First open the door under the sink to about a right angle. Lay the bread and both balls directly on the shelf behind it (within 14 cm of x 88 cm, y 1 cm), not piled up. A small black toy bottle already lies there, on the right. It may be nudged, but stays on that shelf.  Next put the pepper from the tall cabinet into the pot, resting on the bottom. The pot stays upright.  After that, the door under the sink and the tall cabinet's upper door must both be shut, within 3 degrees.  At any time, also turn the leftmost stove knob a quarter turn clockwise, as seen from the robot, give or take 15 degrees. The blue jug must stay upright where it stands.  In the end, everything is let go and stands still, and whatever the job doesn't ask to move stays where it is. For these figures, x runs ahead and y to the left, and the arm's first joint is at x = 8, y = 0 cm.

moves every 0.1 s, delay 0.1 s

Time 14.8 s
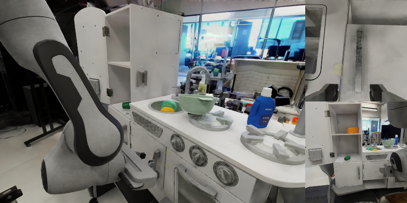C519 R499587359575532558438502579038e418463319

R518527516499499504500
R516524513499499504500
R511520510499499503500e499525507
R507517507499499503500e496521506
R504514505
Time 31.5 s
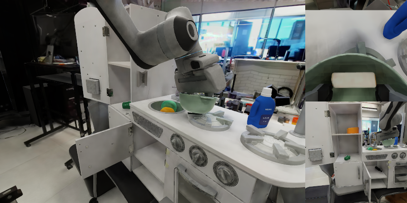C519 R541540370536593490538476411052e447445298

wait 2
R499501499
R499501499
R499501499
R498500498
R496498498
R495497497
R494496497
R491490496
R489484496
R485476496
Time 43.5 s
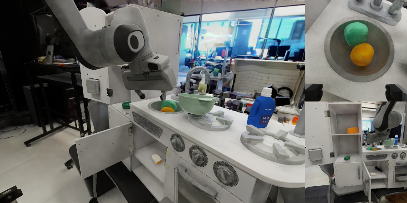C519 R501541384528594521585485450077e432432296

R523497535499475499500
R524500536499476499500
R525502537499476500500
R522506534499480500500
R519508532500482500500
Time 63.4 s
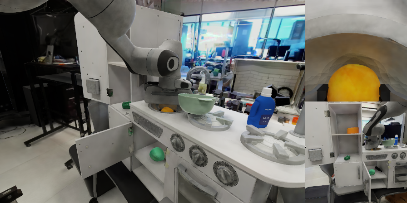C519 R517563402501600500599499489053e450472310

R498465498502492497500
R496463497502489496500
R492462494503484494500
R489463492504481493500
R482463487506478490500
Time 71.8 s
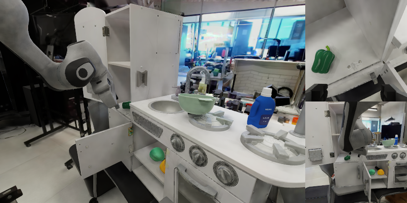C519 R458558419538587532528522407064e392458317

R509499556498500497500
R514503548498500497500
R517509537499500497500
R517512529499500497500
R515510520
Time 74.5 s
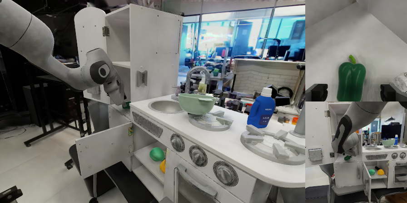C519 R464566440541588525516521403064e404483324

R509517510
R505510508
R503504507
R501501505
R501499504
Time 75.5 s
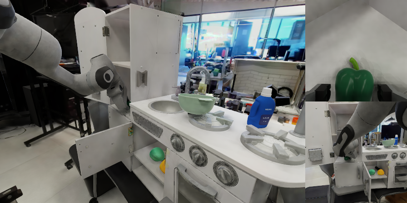C519 R467571443542587525514521403052e409492324

R500500500500500500493
R499500500500500501495
R500499500500501501493
R500499500500501501495
R500499500501500500495
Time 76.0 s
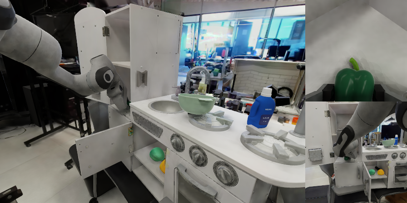C519 R467571443542587525514521403043e409493324

R500500500501500500507
hold
hold
hold
R497495496
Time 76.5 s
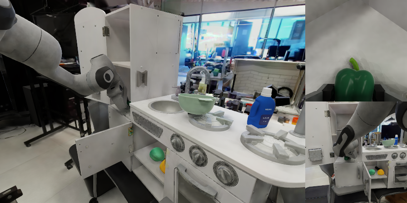C519 R467571443542587525513521403043e409492324

R493489492
R488486483499499498500
R482484473498499497500
R477485463496499496500
R474488454495498496500
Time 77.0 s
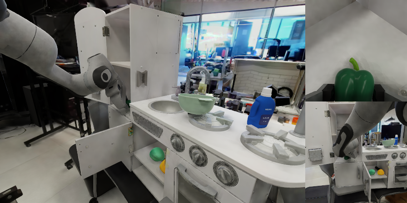C519 R465569442545585527514523404043e404488324

R475491446494498496500
R476493441493497496500
R479494436492496497500
R480494433491496497500
R483490424488495499500
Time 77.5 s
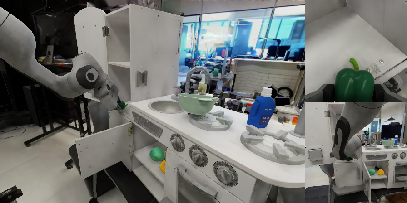C519 R459567428550583524517518403043e389477321

R485487417486494501500e475433474
R494478410482492506500e493420470
R501470406479490510500
R512459408477489516500
R518453411476489520500
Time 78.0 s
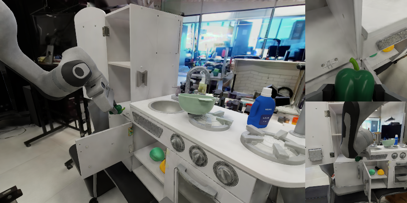C519 R462561401548587510522499402043e386457314

R527447421478489522500
R534443430482488522500
R539444443487488519500
R541446453492489516500
R542452464496490512500
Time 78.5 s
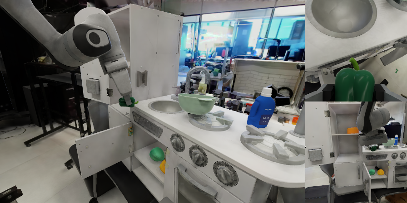C519 R479543380531595495530486406043e399436305

R543457472499490509500
R549462480501491506500
R556464486502491504500
R557472492502492503500e537497492
R555479496501492503500
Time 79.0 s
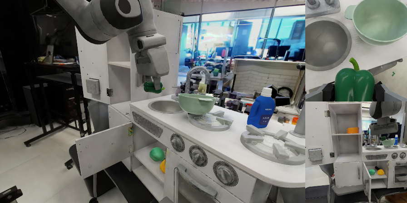C519 R503527371525597499535490407043e413428297

R548488500500493504500
R543494502499493504500
R541501505498493503500
R541507506497493503500
R536512507497494502500
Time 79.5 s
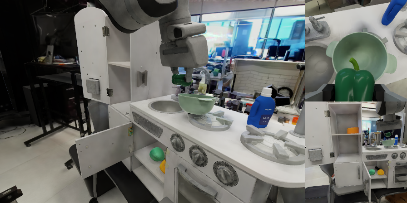C519 R524520367524597502539493408043e425431297

R532514507497494502500
R523516508497494502500
R516517508497495503500
R507513508498495503500
R502509508498495503500
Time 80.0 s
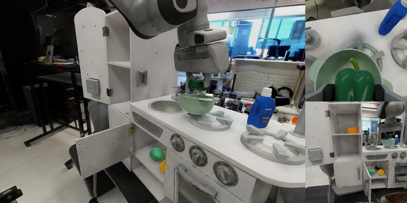C519 R536524367524597500540491409043e432438301

R498505507499495502500
R496502506499496502500
R495502505499496503500
R495502504499496503500
R496502503499497502500
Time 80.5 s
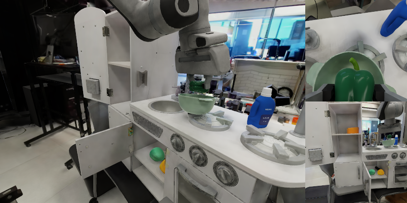C519 R537525369523597500542490410043e433440303

R498502501
hold
hold
hold
hold
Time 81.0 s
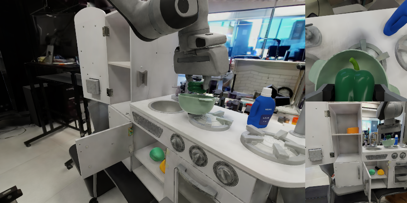C519 R536526369522598500544490411043e433440303

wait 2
R500507500
R500514500499500498500
R501521499498500496500
R501525499498500495500
R502526499498500494500
R501526498498500494500
R500522498499501495500
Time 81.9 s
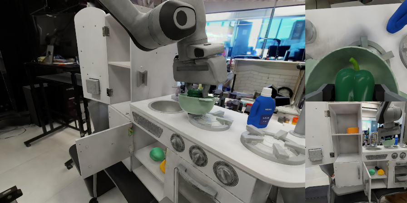C519 R537533369523597497545487412043e434444305

R499518498500501495500
R498513499500501496500
R497510499501502497500
R497505499501502497500
R497502499502502497500
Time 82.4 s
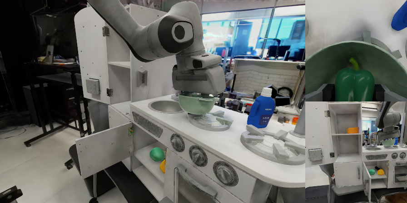C519 R537540369525597495546484412043e434447307

R497501499502502497500
R497500499502502498500
R497500498501502498514
R497500498501502498509
R496500498501502498500
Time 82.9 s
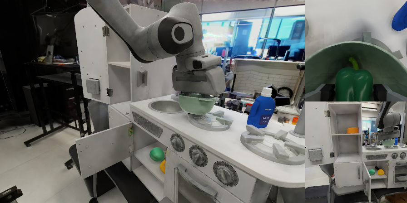C519 R537540369526596496545484412055e434447308

R496500498
R496499498
R498497498
R499495498
R500495498
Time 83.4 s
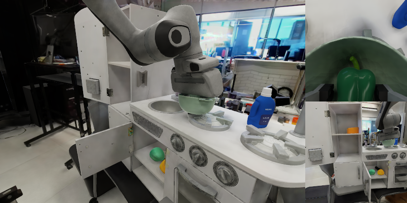C519 R536541369528596496544484411049e433447308

R500497498
hold
hold
hold
hold
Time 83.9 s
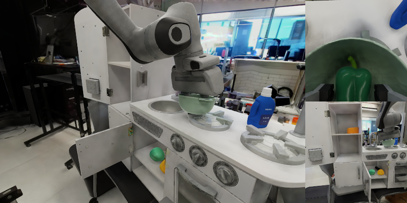C519 R536540368528596497543484411049e433446307

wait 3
R499491501
R498482501
R496471501
R494462501
R485457501501502502500
R476456501503503503500
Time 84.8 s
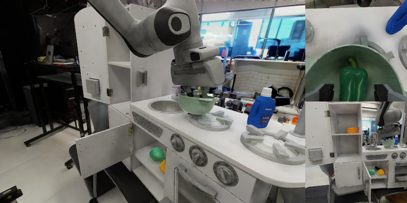C519 R536533369529596496544483412049e431443306

R455465501504506506500
R437474500506508508500
R421494498504508508509
R412510496502508507509
R410528495499506505514
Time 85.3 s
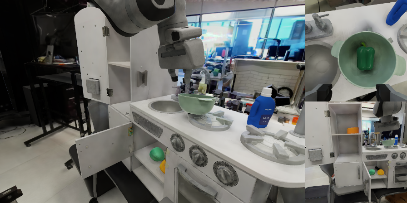C519 R515523371521598499538491408057e421432300

R414539495497505503511
R422546498496504501514
R430548501496504499509
R437548509497506498508
R441549518498508496500e477518519
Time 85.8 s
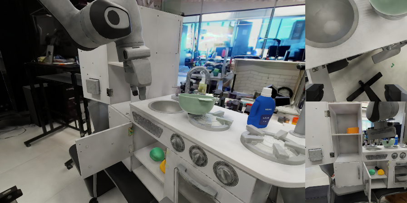C519 R485538371517598492535487407075e409429298

R445552531500511495500e476529527
R447554541502513493500
R450555550505516492500
R451556559507518492500
R456554560509518493500
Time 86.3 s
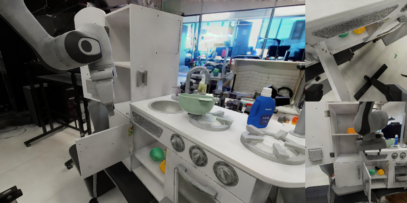C519 R460556380520597490521485403076e399437305

R461552558509517493500
R470548549508516494500
R477545543508514495500
R486546532508512496500
R492549523507511497500
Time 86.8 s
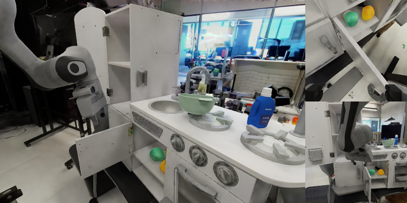C519 R445571395526596493502492400076e389452314

R502542508506506498500
R510534498505502499500
R515522490504498499500
R518513484503495500500
R518508482503493500500
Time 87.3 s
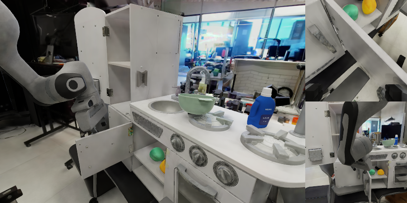C519 R445583394530595496498497400076e388461317

R518505480503492501500
R517503481503491501500e519487499
R516501481502491502500
R517499483502490502500
R517498484502490501500
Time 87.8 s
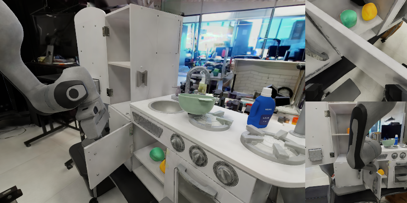C519 R453586386533594501509498400076e391459317

R518498486502489500500
R519499487502489500500
R520499488502488499500
R522499489502488499500
R524499491502487499500
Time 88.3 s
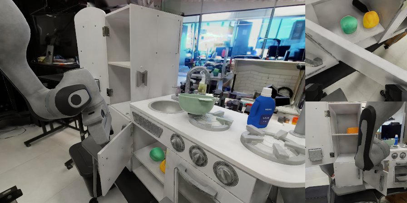C519 R460585382535593507521499402076e396457317

R524499492502487498500
R525499494503487498500
R526500496503486498500
R526500498503486498500
R527500499503486497500
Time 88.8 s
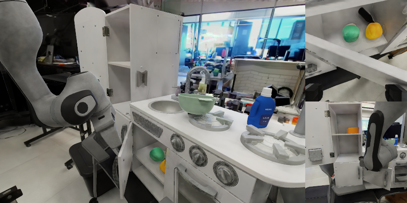C519 R469586378538591514536500407076e404457318

R527499501503485497500
R527500503503485496500
R527501505504484496500
R529501507504483495500
R528503509505483495500
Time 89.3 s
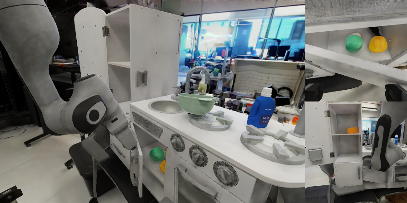C519 R478585378539589525553500415076e415457318

R529504511505484495500
R525505512505486496500
R523506513504489496500
R519507513504491497500
R516507513503493497500
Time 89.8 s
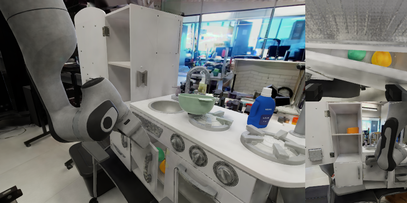C519 R486584379538586535567500426076e425458316

R512507511503495498500
R510507509502497498500
R509507508502498499500
R509507507
R509506507
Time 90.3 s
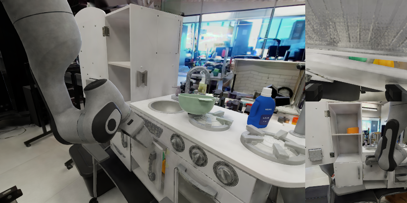C519 R487584381538585537570500429076e428460316

R509506506
R509506505
R506505504
R503503503
hold
